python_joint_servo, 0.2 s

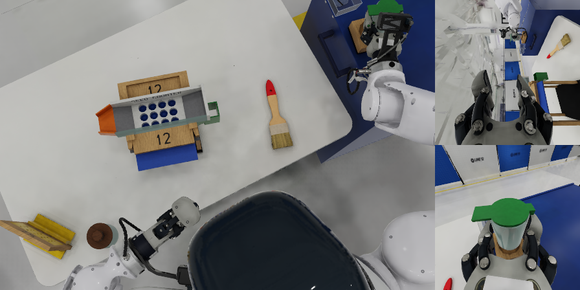R joints -10 -1 -16 -103 30 37 -49, 448 -601 263, 81 -57 -13, -58 -82 -2, 63. L joints 40 -17 -22 -127 121 16 28, 276 34 350, 12 -99 0, 0 0 -100, 49. Camera 195 26 1299, 17 -11 -98, -52 -85 0
right.servo_j([-0.183, -0.025, -0.284, -1.801, 0.528, 0.650, -0.852])
right.gripper.move(0.063)
left.servo_j([0.707, -0.304, -0.388, -2.208, 2.120, 0.282, 0.483])
left.gripper.move(0.049)

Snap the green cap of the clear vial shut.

right.servo_j([-0.183, -0.025, -0.284, -1.801, 0.528, 0.650, -0.853])
right.gripper.move(0.022)
left.gripper.move(0.050)
